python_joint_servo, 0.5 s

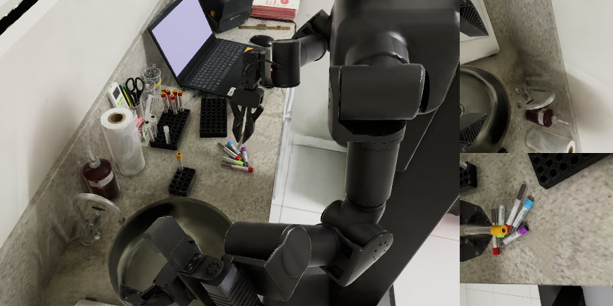R joints -9 -36 51 -138 -132 -74 -78, 260 -77 89, 6 38 -92, -99 15 0, 11. L joints 3 8 47 -130 -31 47 -91, 376 442 241, 76 -31 -58, -38 -92 -1, 103. Camera 145 741 932, 12 -66 -74, -98 -18 0
right.servo_j([-0.149, -0.632, 0.899, -2.417, -2.303, -1.294, -1.363])
right.gripper.move(0.011)
left.servo_j([0.057, 0.139, 0.819, -2.272, -0.545, 0.823, -1.597])
left.gripper.move(0.103)

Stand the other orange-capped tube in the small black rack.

right.servo_j([-0.172, -0.655, 0.970, -2.434, -2.246, -1.254, -1.337])
right.gripper.move(0.000)
